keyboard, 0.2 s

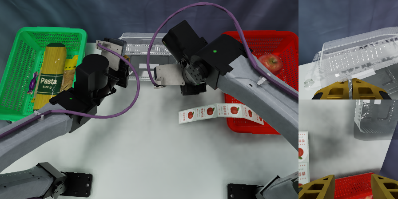R 90 559 256, -1 95 32, -6 -32 95, 37. L -104 561 328, 33 43 84, 93 0 -36, 0. Camera 725, -4 95 32, 100 4 0

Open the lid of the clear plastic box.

R> a12 f18 w10 k2 x1 L> r2 w2
